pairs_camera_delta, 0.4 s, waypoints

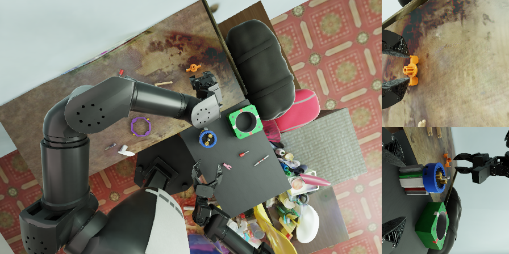R 90 162 763, 22 -96 15, 97 22 3, 85. L 37 -235 720, -13 -53 84, -95 30 4, 36. Camera 819, 0 11 -99

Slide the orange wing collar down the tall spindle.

R: position x=+0 y=+0 z=+0 grip=-1 | L: position x=-16 y=-27 z=+3 rotation rx=+2.5 ry=-1.4 rz=-0.6 grip=+1
